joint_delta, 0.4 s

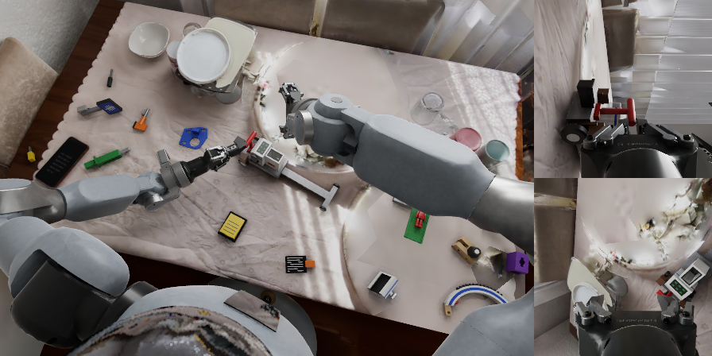R joints 34 77 -80 96 -145 33 24, 522 169 264, 39 48 -78, -70 -40 -60, 81. L joints 72 -28 19 -83 -136 7 50, 457 249 101, 82 -57 1, 0 1 100, 13. Camera 100 -12 1011, 31 16 -94, 46 -89 0

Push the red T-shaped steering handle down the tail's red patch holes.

R500500500500500500500499 L504503498498492492493510
